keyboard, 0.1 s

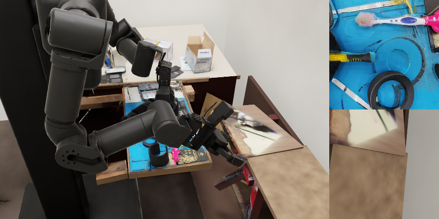R 258 740 750, 76 60 23, 29 -1 -96, 108. L -2 818 985, -2 97 -26, -100 0 5, 13. Camera 836, 0 60 80, 100 0 0

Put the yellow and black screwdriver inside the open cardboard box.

L> x13
